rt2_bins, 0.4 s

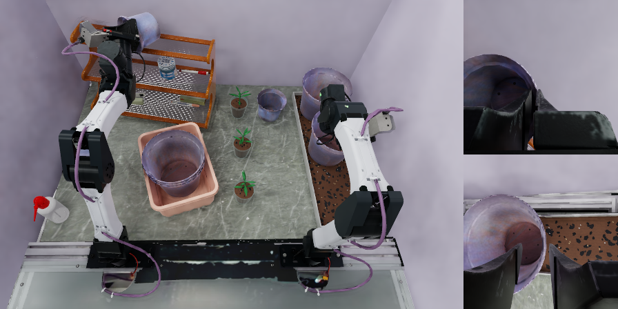R 298 -422 241, 16 -81 -56, -98 -5 -20, 34. L 622 276 398, 94 15 30, -20 -49 85, 6. Camera -179 -3 950, 51 -4 -86, -1 -100 4

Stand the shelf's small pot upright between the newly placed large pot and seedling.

0 128 128 128 129 128 128 157 128 129 143 127 127 129 255
